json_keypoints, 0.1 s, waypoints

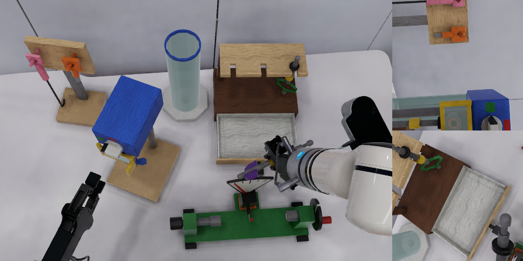R 364 -125 209, 40 12 -91, -81 -43 -41, 16. L 333 178 256, 89 -46 0, 0 0 100, 29. Camera 133 33 914, 39 -4 -92, -9 -100 0
{"right": {"points": [315.9, -139.6, 317.8, 378.1, -117.8, 215.9, 349.3, -133.0, 201.3]}, "left": {"points": [226.6, 233.0, 256.0, 333.3, 178.2, 280.5, 333.3, 178.2, 231.6]}}

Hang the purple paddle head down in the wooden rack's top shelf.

{"right": {"points": [343.1, -137.2, 299.4, 411.8, -123.8, 201.4, 397.9, -135.4, 192.2]}, "left": {"points": [226.7, 233.0, 256.1, 333.4, 178.1, 281.1, 333.5, 178.4, 230.9]}}
